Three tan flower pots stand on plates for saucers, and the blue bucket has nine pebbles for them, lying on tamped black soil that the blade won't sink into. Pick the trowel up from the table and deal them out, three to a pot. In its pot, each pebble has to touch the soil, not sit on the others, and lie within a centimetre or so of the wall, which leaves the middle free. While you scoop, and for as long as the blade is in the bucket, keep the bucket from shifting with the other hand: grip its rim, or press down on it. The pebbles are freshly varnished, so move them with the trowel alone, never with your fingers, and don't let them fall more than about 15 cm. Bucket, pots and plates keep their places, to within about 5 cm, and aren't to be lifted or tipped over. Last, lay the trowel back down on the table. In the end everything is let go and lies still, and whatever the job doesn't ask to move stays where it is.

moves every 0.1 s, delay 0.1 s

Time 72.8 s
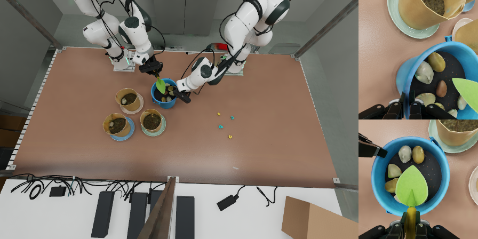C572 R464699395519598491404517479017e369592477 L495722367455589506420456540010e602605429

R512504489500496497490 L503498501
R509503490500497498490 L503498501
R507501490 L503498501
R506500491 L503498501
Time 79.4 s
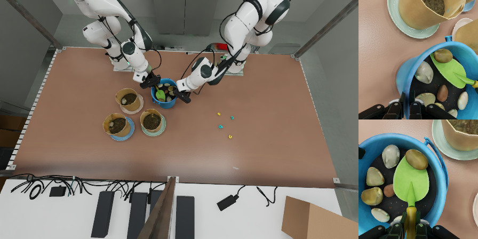C572 R460718385524597499408522467017e377593462 L495722367455589506420456540010e602605429

R500500498 L503498501
R500499498 L503498501
R500499498 L503498501
R500499498 L503498501
R500499498 L503498501
R500499498499500502490 L503498501
R500499499498499504490 L503498501
R500499499495498507490 L503498501
R501498500494496510490 L503498501
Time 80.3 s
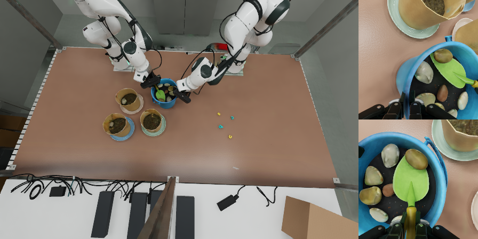C572 R460718385521598497408519465017e377593462 L495722367455589506420456540010e602605429

R501498500493495512490 L503498501
R501497501492495513490 L503498501
R501496501492495513490 L503498501
R501495502492495513490 L503498501
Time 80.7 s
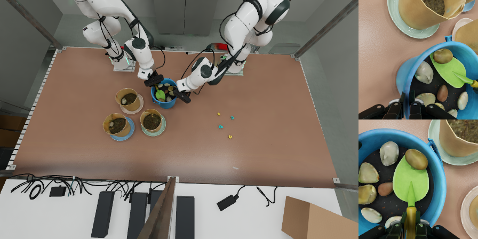C572 R459719385509599490409504458017e379593462 L495722366455589506420456540010e602605429

R501494503492494513490 L503498501
R501493503492494514490 L503498501
R501493504492494514490 L503498501
R501492505492494514490 L503498501
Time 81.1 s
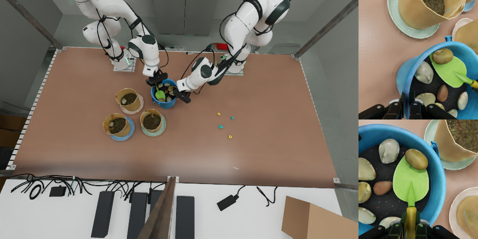C572 R459719385496598481413487453017e381594461 L495722367455589506420456540010e602605429

R501492505492495511490 L503498501
R501493506491497509490 L503498501
R500493507491499503490 L503498501
R499492508491500498490 L503498501
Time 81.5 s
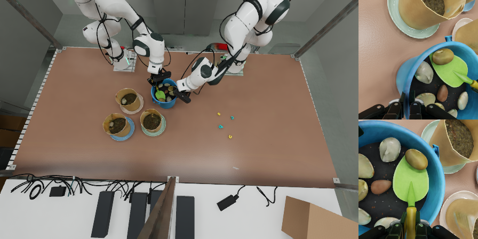C572 R459720385486595473417474450017e383594460 L495722367455589506420456540010e602605429

R498491508490500495490 L503498501
R495491508489500493490 L503498501
R493490508488501490490 L503498501
R491489508488501488490 L503498501
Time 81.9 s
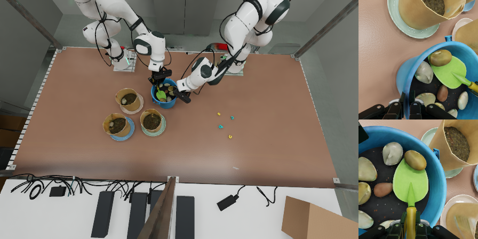C572 R461720385489593465417472452017e382594461 L495722367455589506420456540010e602605429

R491483511490501489490 L503498501
R489476513491502490490 L503498501
R489470516493501493490 L503498501
R490466517494501494490 L503498501
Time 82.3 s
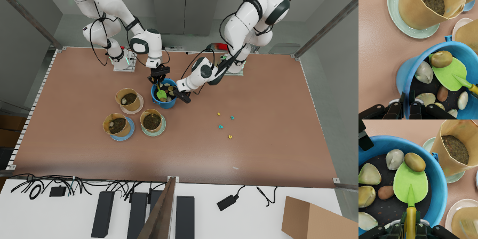C572 R462718385498591458414477455017e380593465 L495722367455589506420456540010e602605429

R490470516495501496490 L503498501
R491477516497501497490 L503498501
R491485516 L503498501
R491489516 L503498501
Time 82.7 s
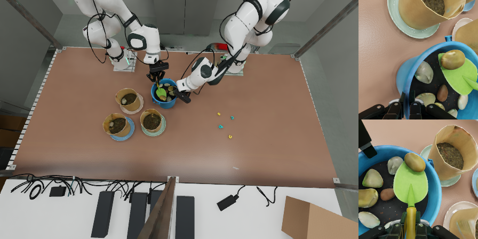C572 R461713386500589454413477456017e376592470 L495722367455589506420456540010e602605429

R491491515 L503498501
R492490515 L503498501
R493489512 L503498501
R494487507 L503498501
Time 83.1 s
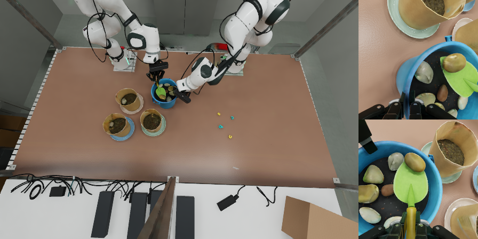C572 R461714388500589455413478456017e375592471 L495722367455589506420456540010e602605429

R496487502 L503498501
R497490498 L503498501
R499495497 L503498501
R500499497 L503498501
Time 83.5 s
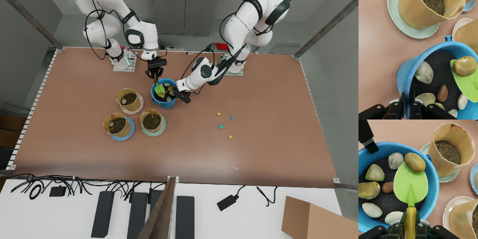C572 R459710390501588453412479457017e372592475 L495722367455589506420456540010e602605429

R501502498 L503498501
R502503499 L503498501
R503503499 L503498501
R503503499 L503498501
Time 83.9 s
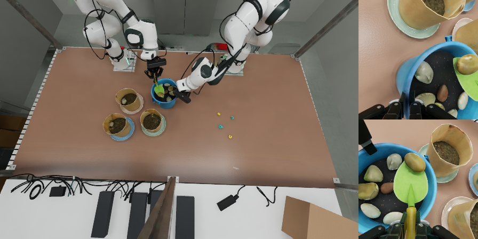C572 R458710390501588453412479457017e372592476 L495722367455589506420456540010e602605429

R503503499 L503498501
R503503499 L503498501
R503503499 L503498501
R503503499 L503498501
R503502499 L503498501
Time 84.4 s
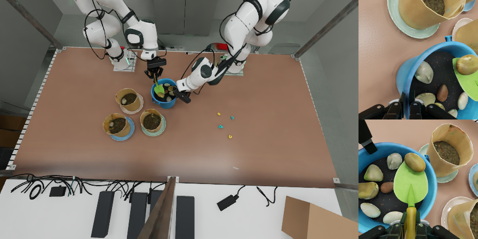C572 R458710390501588453412478457017e372592476 L495722367455589506420456540010e602605429

R504501499 L503498501
R504500498 L503498501
R503499498 L503498501
R502499499 L503498501
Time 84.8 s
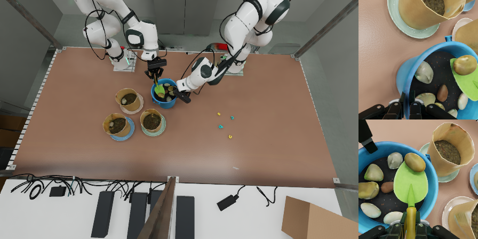C572 R459711390501589454412478457017e373592475 L495722367455589506420456540010e602605429

L503498501
L503498501
L503498501
L503498501
R499499500498500500490 L503498501
R498498500496500499490 L503498501
R496496494494500498490 L503498501
R493495488492501496490 L503498501
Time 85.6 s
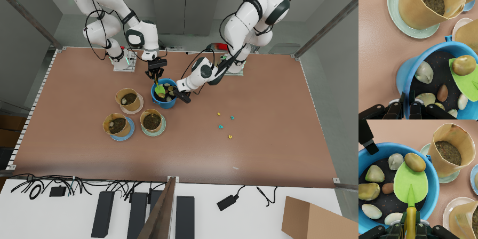C572 R460710389501589454413478457017e373592475 L495722367455589506420456540010e602605429

R487495475492502496490 L503498501
R481496465493503496490 L503498501
R480497468495502496490 L503498501
R480499465496502497490 L503498501
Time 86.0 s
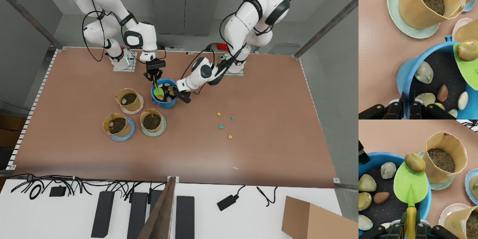C572 R457709382502586449411478459017e373592474 L495722367455589506420456540010e602605429

R481501463498502497490 L503498501
R482503460 L503498501
R483504456499501499490 L503498501
R484504452499501499490 L503498501
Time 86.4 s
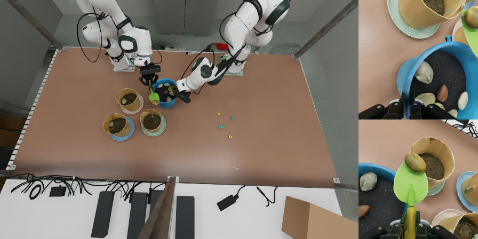C572 R450708372501585447409479463017e373592472 L495722367455589506420456540010e602605429

R487505454 L503498501
R488509454499500499490 L503498501
R488514454500500499490 L503498501
R492513463 L503498501
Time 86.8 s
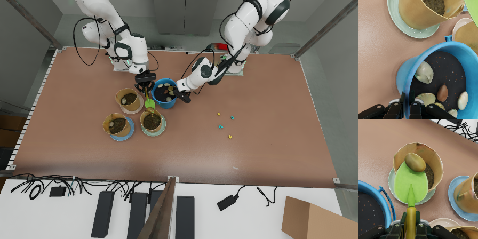C572 R444709360500585448408479466017e375593465 L495722367455589506420456540010e602605429

R494517464502499500490 L503498501
R497519465504499500490 L503498501
R502519465509499501490 L503498501
R506519465514500501490 L503498501
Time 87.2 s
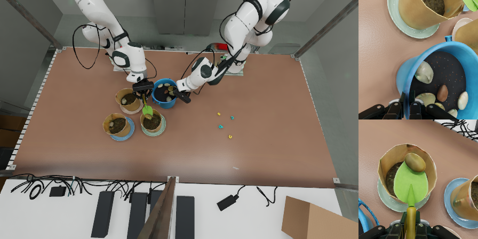C572 R441714350498587451408479467017e378594456 L495722367455589506420456540010e602605429

R509517466519500504490 L503498501
R512514467521500506490 L503498501
R514512470521498509490 L503498501
R516510472520497511490 L503498501
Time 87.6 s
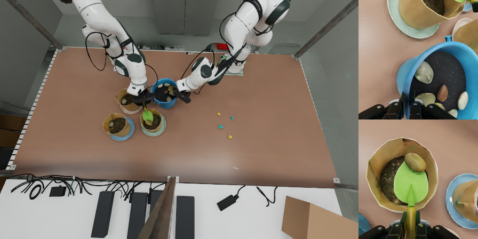C572 R441718342493595469409482464017e382598445 L495722367455589506420456540010e602605429

R515510474518497511490 L503498501
R514510475517497511490 L503498501
R512509477513495511490 L503498501
R510507480510494511490 L503498501
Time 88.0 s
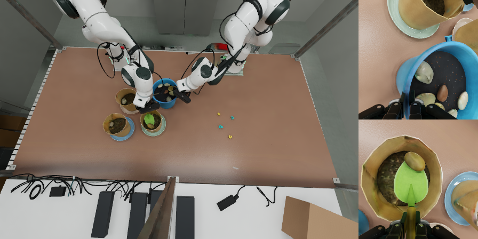C572 R443720337482597487413478457017e388606432 L495722367455589506420456540010e602605429

R507505483505491513490 L503498501
R504502485501488515490 L503498501
R500499486497485518490 L503498501
R497497487494483519490 L503498501
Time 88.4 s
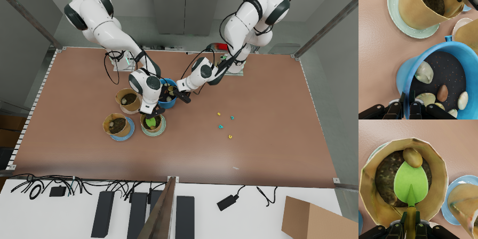C572 R445723334470595493420471447017e394613425 L495722367455589506420456540010e602605429

R495495487493483518490 L503498501
R493494487493483517490 L503498501
R489492488495487514490 L503498501
R486491488497490511490 L503498501
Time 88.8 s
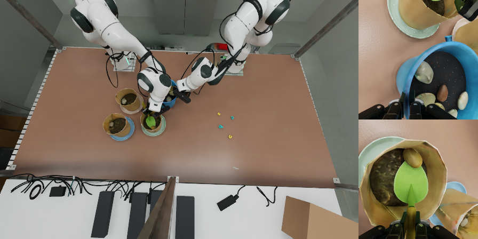C572 R445722333457589483436457436017e398615425 L495722367455589506420456540010e602605429

R483488492498495506490 L503498501
R482485494499499502490 L503498501
R481478501499504497490 L503498501
R480471509499508492490 L503498501
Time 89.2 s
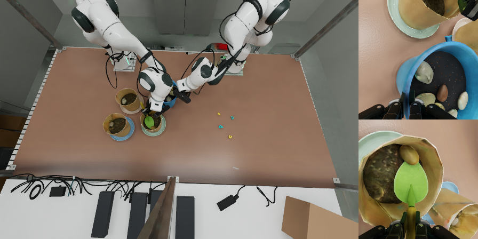C572 R442721332453586481442454433017e398614425 L495722367455589506420456540010e602605429

R479464518499511487490 L503498501
R477460526499513483490 L503498501
R469456528498509481490 L503498501
R461454527497506480490 L503498501
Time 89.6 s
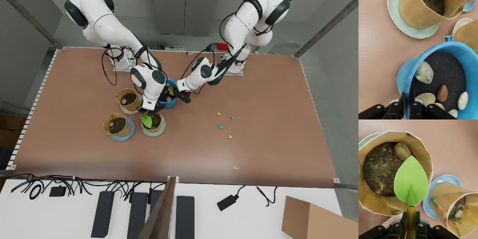C572 R439713334462592487430462440017e393609430 L495722367455589506420456540010e602605429

R453456522497500482490 L503498501
R449459519497496484490 L503498501
R456469515497495488490 L503498501
R465478513497496491490 L503498501
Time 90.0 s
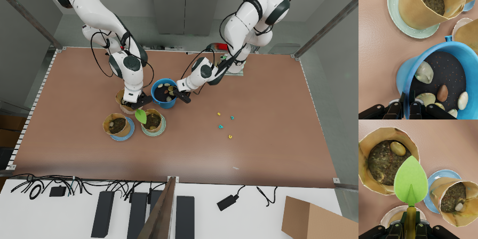C572 R429700338479597487423475441017e382599442 L495722367455589506420456540010e602605429

R478489511497498494490 L503498501
R488497509498499497490 L503498501
R493500507 L503498501
R494501505 L503498501
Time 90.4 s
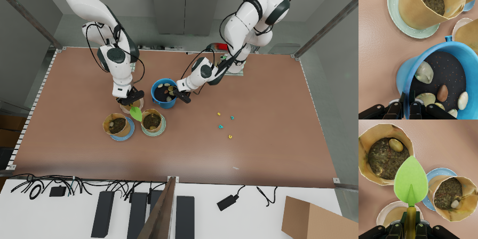C572 R423695340484598486424479439017e378596450 L495722367455589506420456540010e602605429

R495500504 L503498501
R495500504 L503498501
R494499504 L503498501
R494498504 L503498501
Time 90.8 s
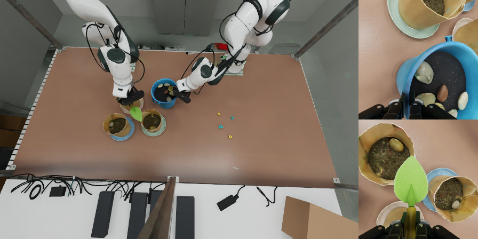C572 R423696340485598485424479439017e378596450 L495722367455589506420456540010e602605429

R496497503 L503498501
R498497502 L503498501
L503498501
L503498501
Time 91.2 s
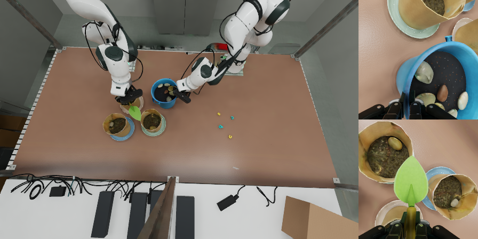C572 R421695341485598484423479439017e377595453 L495722367455589506420456540010e602605429

R502502499 L503498501
R502502498 L503498501
R501502498 L503498501
R501501498 L503498501
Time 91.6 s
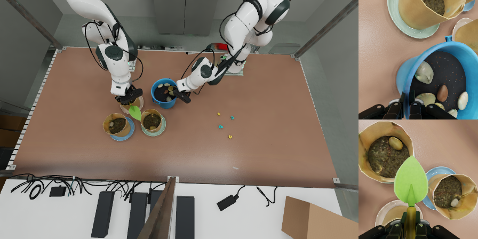C572 R421695341485598484424479439017e377595453 L495722367455589506420456540010e602605429

R501501498 L503498501
R501501498 L503498501
R502501498 L503498501
R502501498 L503498501
R501501498 L503498501
R501501498 L503498501
R501501498 L503498501
R501501498 L503498501
R501501498 L503498501
R501500498 L503498501
R501500498 L503498501
R501499498 L503498501
R501499498 L503498501
L503498501
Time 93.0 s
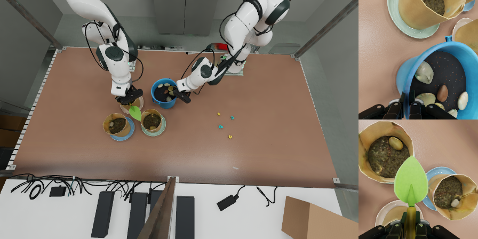C572 R422696341485598484424479439017e377595452 L495722367455589506420456540010e602605429

L503498501
L503498501
L503498501
L503498501
R502500505500499500490 L503498501
R505500509500498499490 L503498501
R513500521501497498490 L503498501
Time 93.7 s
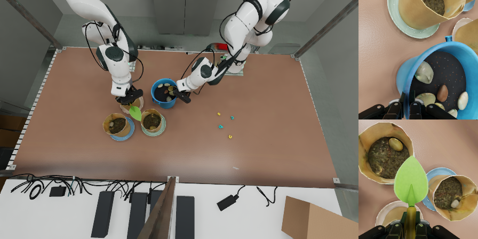C572 R422696341486598484424479439017e377595452 L495722367455589506420456540010e602605429

R519500532502495497490 L503498501
R523499542502493497490 L503498501
R524498549502492497490 L503498501
R518496548501493497490 L503498501
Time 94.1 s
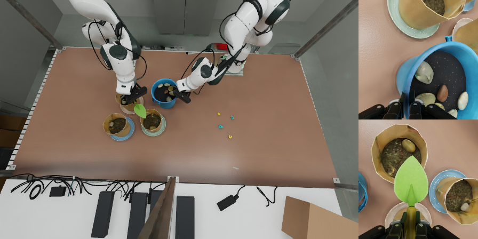C572 R430697346489599487426483435017e377595453 L495722367455589506420456540010e602605429

R516495549501493497490 L503497501
R515495549501493497490 L503497501
R513496545501494497490 L503497501
R515497546501493497490 L503497501
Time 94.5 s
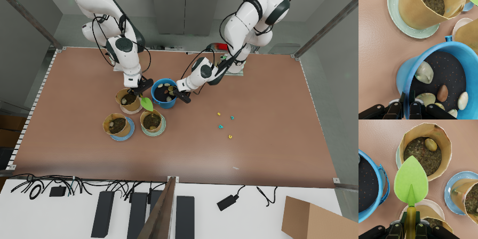C572 R438696357494599489429488430017e377594459 L495722367455589506420456540010e602605429

R516497547502493497490 L503497501
R514497544501493498490 L503497501
R515499545501493498490 L503497501
R515501546502493498490 L503497501
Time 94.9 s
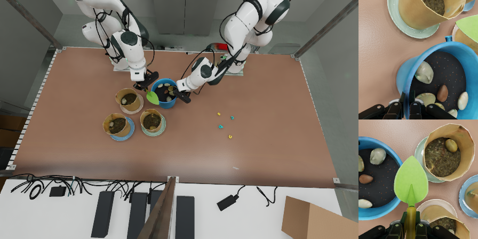C572 R446696368498600492434492425017e377593463 L495722367455589506420456540010e602605429

R510501540501495498490 L503497501
R508504536501495498490 L503497501
R505506531501496498490 L503497501
R504508528500496498490 L503497501
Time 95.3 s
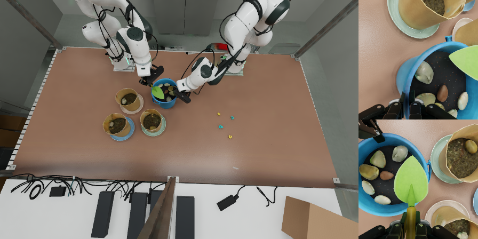C572 R453697377500600495438496422017e377593465 L495722367455589506420456540010e602605429

R500506522499497499490 L503497501
R499507519499497499490 L503497501
R498507517 L503497501
R498507516 L503497501
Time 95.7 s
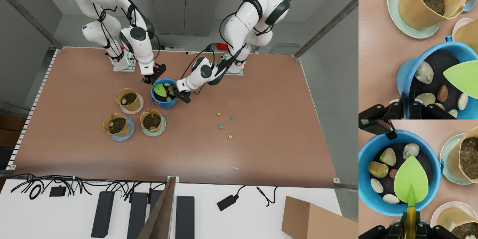C572 R456700382501600497440498420017e377593466 L495722367455589506420456541010e602605429

R498507515499498499490 L503497501
R498506515 L503497501
R497505512 L503497501
R497505512 L503497501
